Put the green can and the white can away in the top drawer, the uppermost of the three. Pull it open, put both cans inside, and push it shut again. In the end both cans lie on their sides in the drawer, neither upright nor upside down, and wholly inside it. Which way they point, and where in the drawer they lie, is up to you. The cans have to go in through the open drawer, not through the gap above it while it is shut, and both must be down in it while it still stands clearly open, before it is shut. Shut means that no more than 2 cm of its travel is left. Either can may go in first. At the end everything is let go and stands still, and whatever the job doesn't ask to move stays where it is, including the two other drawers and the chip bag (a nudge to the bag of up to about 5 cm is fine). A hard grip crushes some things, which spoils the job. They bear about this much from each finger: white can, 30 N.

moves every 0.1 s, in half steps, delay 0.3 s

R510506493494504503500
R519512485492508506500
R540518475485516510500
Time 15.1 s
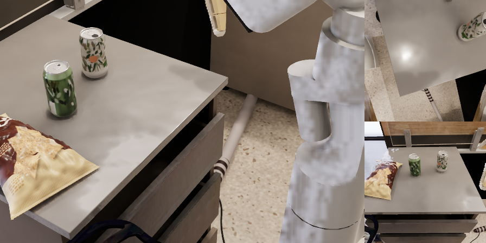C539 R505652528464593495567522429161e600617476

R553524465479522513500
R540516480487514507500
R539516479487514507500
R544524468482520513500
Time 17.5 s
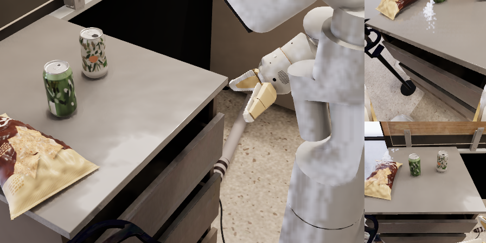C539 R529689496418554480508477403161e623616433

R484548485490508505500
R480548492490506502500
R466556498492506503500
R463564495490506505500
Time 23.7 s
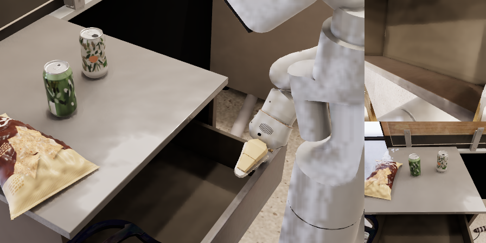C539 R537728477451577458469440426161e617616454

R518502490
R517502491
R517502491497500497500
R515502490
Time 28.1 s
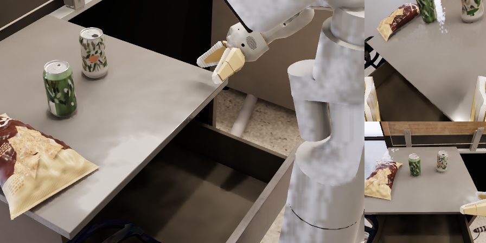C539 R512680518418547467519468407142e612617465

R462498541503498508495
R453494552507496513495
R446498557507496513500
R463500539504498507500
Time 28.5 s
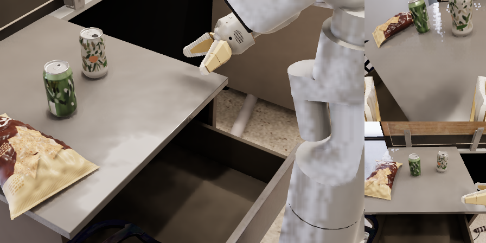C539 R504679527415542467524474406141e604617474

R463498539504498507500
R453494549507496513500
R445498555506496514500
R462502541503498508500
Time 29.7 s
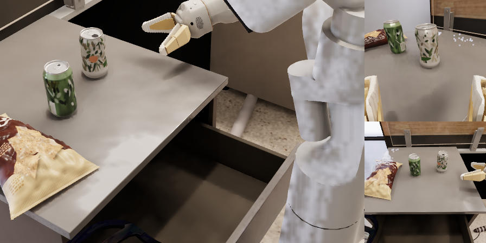C539 R479678551410526466534492406132e583627498

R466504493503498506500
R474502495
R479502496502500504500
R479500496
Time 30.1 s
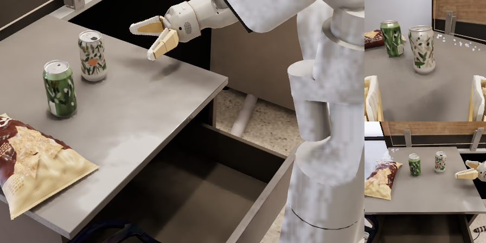C539 R471679549410523464536497407132e581628500

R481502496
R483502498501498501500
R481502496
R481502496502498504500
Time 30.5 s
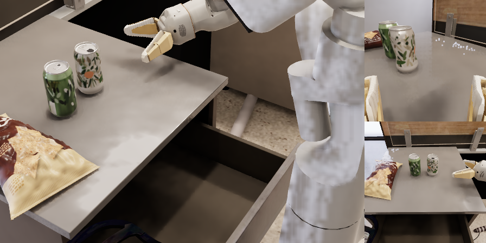C539 R468679548409522465536498407132e579629500

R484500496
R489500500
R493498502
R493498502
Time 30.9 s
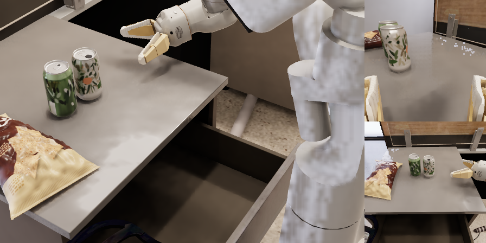C539 R466680547409521463537499407132e578629501

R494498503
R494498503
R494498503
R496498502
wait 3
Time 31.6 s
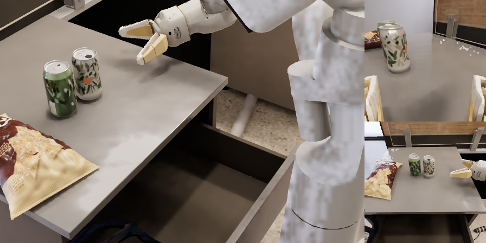C539 R465680547409521464537499407132e578629502

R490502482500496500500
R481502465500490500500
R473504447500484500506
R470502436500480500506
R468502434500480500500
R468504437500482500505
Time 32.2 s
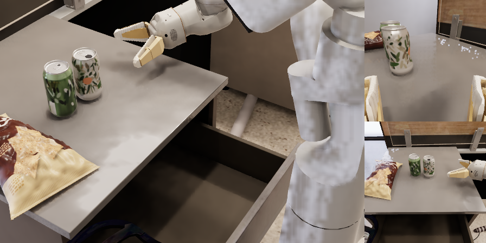C539 R462680543411520460541500409133e576630502

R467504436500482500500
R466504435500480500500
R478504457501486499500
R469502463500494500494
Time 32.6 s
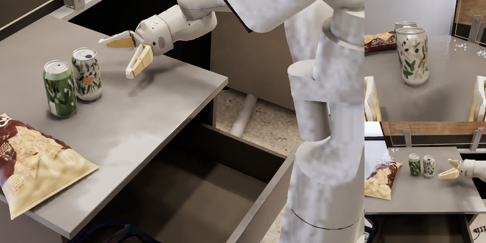C539 R456681530417520448553500415140e572630502

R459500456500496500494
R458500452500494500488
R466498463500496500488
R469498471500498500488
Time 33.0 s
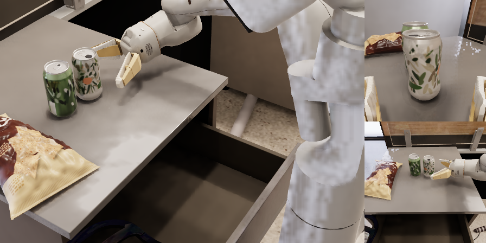C539 R449682520421521442559500419138e568630503

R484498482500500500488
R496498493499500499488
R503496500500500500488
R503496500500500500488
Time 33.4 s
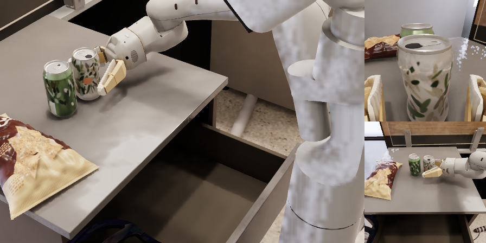C539 R441682514422521440561500421120e564631503

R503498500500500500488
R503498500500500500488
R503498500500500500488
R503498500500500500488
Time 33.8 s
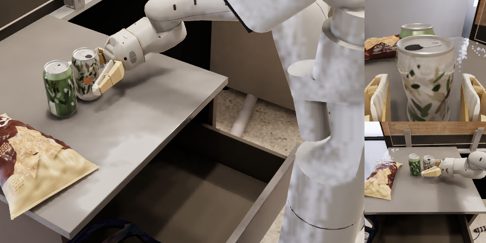C539 R441682513422521440561500421102e564631503

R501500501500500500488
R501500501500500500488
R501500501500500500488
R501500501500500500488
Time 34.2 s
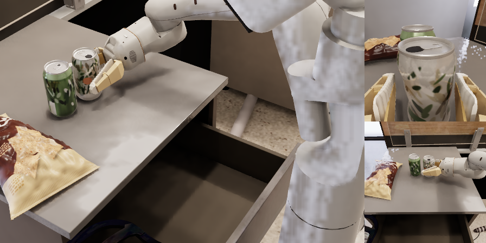C539 R441681513422520440561500421085e564630503

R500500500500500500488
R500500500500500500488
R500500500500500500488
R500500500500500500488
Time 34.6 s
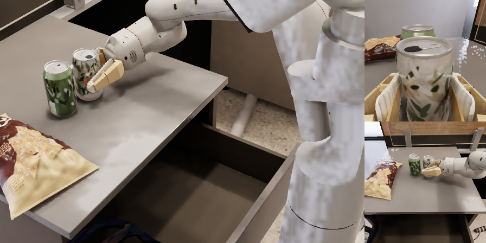C539 R441681513422520440561500421067e564630503

R500500500500500500488
R500500500500500500494
R500500500501500499494
R504486498501500499494
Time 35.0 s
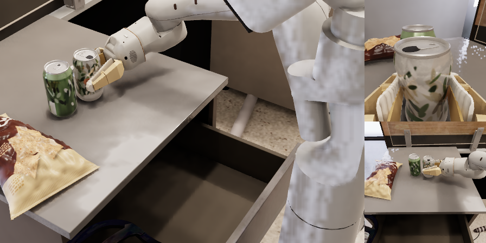C539 R441681513422520440561500421061e564630503

R507470496500500500504
R511450491
R514440491
R508458494
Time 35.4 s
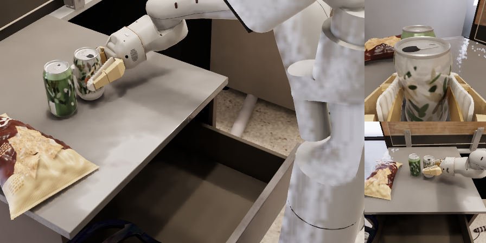C539 R442680513422521440561499421061e565630502

R501484496
R497498497
R497498497
hold
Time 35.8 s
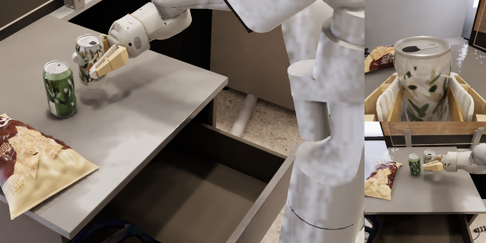C539 R444672512422521441561500421061e568627499

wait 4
R517498488500502497500
R533496479501504493500
R550494470501508490500
R558492464501510487500
